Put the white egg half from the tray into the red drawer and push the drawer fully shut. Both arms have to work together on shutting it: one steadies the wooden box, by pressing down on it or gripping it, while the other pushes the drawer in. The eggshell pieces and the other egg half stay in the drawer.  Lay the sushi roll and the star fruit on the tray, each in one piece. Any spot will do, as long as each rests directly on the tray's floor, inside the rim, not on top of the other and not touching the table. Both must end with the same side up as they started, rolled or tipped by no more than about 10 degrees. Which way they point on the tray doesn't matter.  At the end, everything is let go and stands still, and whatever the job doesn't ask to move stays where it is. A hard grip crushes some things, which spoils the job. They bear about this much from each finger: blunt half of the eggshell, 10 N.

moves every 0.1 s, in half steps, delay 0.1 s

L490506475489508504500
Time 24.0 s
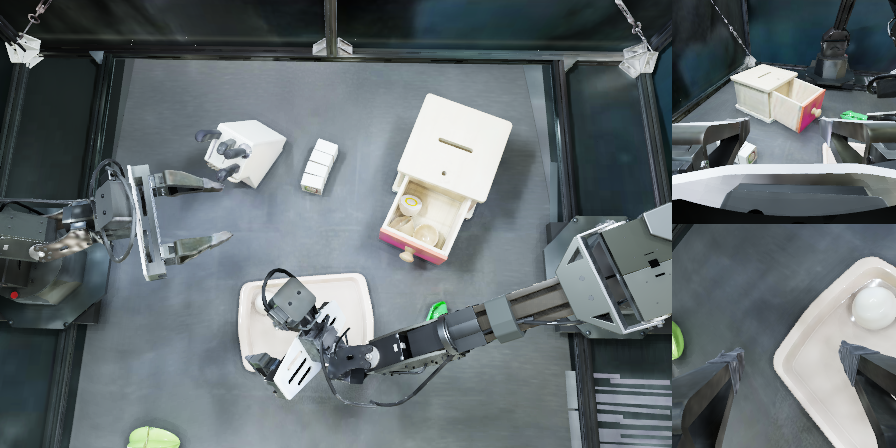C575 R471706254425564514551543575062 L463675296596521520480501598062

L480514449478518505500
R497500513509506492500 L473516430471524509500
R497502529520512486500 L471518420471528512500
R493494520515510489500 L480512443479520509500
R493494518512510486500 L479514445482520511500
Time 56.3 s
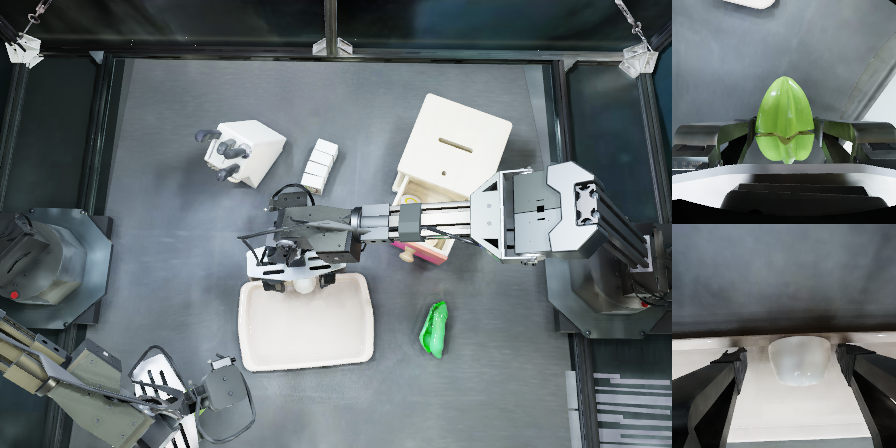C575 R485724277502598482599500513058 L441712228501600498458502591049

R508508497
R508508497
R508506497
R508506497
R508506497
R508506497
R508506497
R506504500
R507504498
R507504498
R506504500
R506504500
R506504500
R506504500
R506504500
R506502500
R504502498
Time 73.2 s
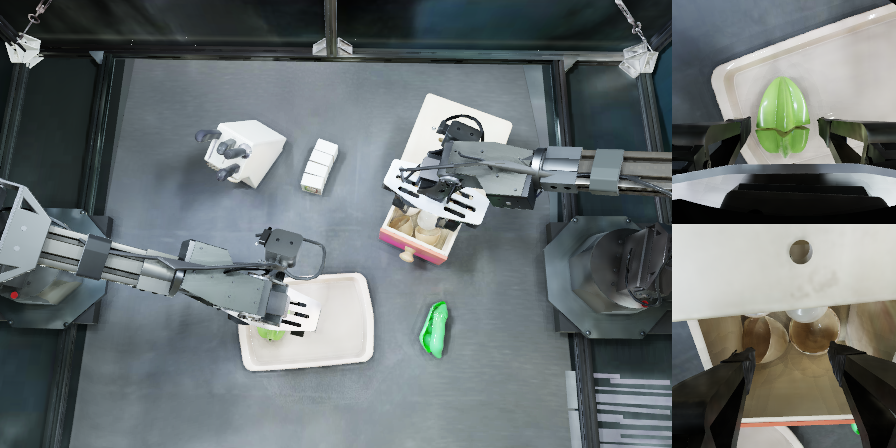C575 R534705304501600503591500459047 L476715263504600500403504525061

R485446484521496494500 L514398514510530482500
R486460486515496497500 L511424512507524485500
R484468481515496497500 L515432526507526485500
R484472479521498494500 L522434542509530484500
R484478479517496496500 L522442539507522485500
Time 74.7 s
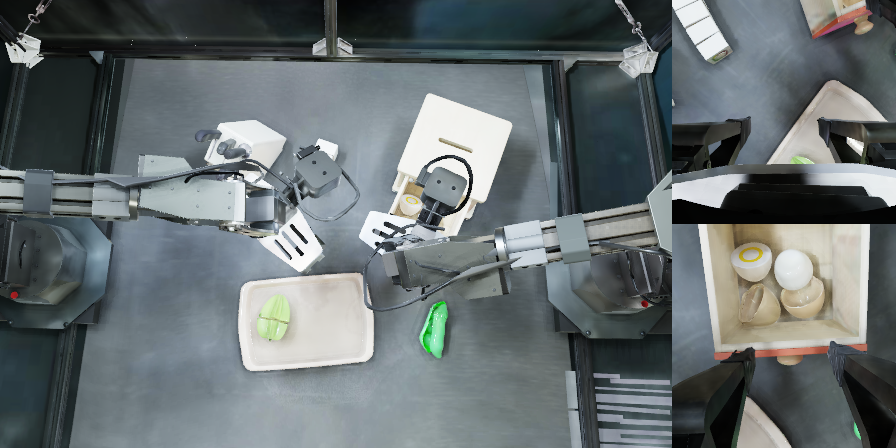C575 R531700292519591537591497459047 L488694294533594506438517577061

R487502478512498495500 L552480560508526481500
R490500481512498495500 L550482556507524482500
R489504482512498495500 L554482554507524482500
R490508487514498496500 L561480558508526481500
R491506489511498496500 L557482551507522482500
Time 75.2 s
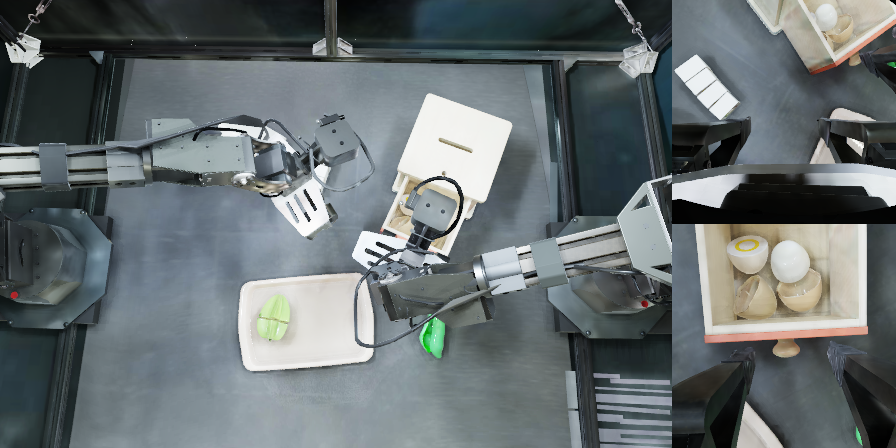C575 R530703289524586546591496459047 L496693306543590503457517589061

R492504488510498498500 L559480551506522481500
R490506487511498496500 L567480551507526480500
R489504488510498498500 L562478545507522480500
R489502488508498499500 L565478545507522480500
R489502491508498499500 L572476545508526481500
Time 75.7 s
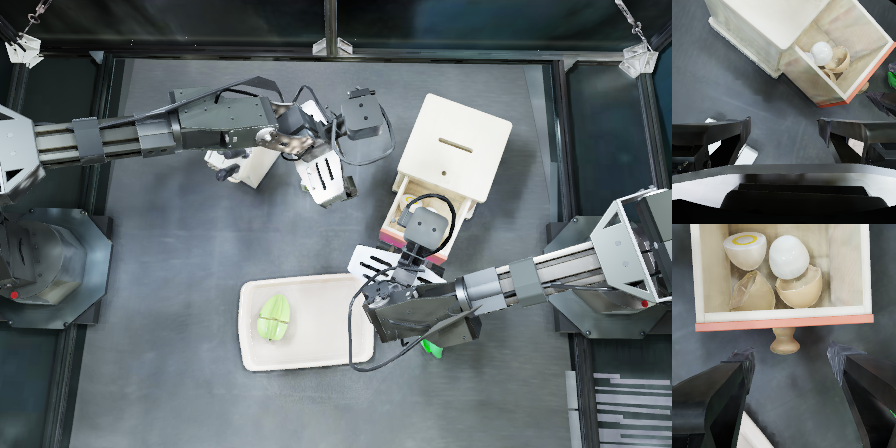C575 R529706288527581551591496459047 L506693317552586498477516596061

R492500491507498501500 L566476540507524482500
R494500492506498500500 L568476540507524482500
R492500494 L574474542507526480500
R494500495 L567474536506522481500
R492500494504498501500 L568476537507522480500
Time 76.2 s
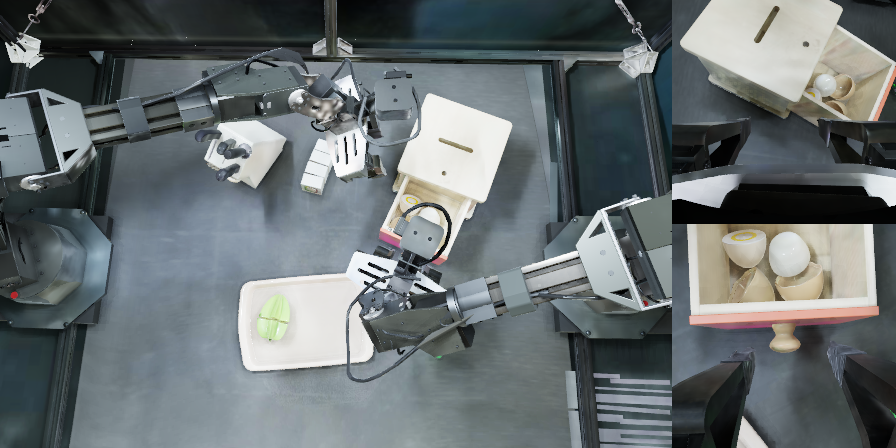C575 R529708287529579554591495459047 L519694326559581491498512599061

R492500494 L574476540508526478500
R492500494 L565478535507524482500
R492498494 L564482536507524482500
R491498495503498503500 L567486536508524481500
R492498494 L559484529506522481500
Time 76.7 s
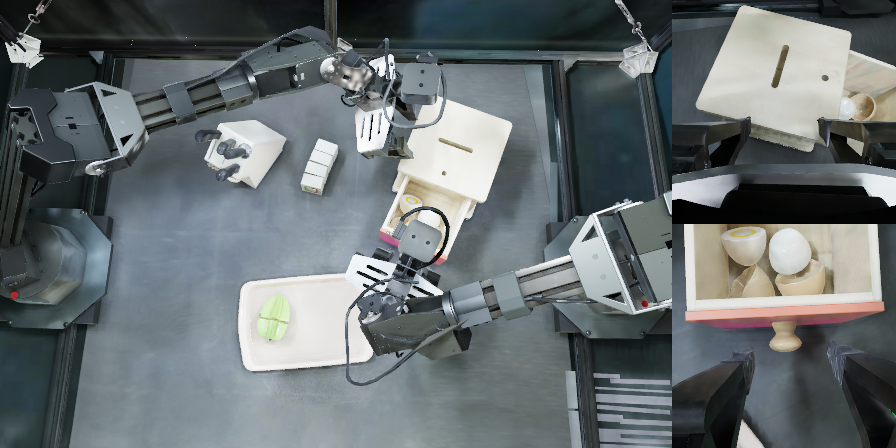C575 R529710287529578556591496459047 L532696334564575483519506598061

R494498492 L544490522503514484500
R494496495502498501500 L534494516503510487500
R494496495 L525494508502506491500
R492496494 L516502500502502494500
R492494494 L508510499
